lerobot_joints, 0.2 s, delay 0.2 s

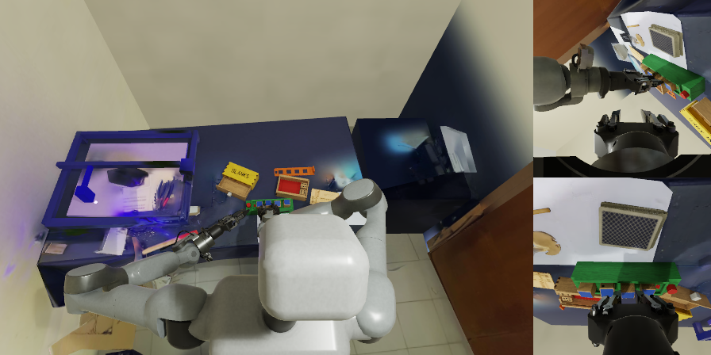R joints 17 75 -94 99 -57 -22 -69, 518 19 64, 69 1 -73, -5 100 -4, 27. L joints 23 -21 62 -103 71 24 -32, 433 114 184, 63 -78 -6, 44 42 -80, 45. Camera -87 24 1347, 50 0 -86, -1 -100 -1
{"right_j1.pos": 17.5, "right_j2.pos": 74.8, "right_j3.pos": -93.5, "right_j4.pos": 98.6, "right_j5.pos": -57.1, "right_j6.pos": -21.9, "right_j7.pos": -68.7, "right_grip.pos": 31, "left_j1.pos": 22.7, "left_j2.pos": -21.0, "left_j3.pos": 61.5, "left_j4.pos": -103.1, "left_j5.pos": 70.9, "left_j6.pos": 23.6, "left_j7.pos": -32.4, "left_grip.pos": 50}

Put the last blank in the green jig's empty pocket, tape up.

{"right_j1.pos": 17.3, "right_j2.pos": 74.8, "right_j3.pos": -93.5, "right_j4.pos": 98.6, "right_j5.pos": -56.8, "right_j6.pos": -21.6, "right_j7.pos": -68.8, "right_grip.pos": 0, "left_j1.pos": 22.7, "left_j2.pos": -21.0, "left_j3.pos": 61.5, "left_j4.pos": -103.1, "left_j5.pos": 70.9, "left_j6.pos": 23.6, "left_j7.pos": -32.4, "left_grip.pos": 51}
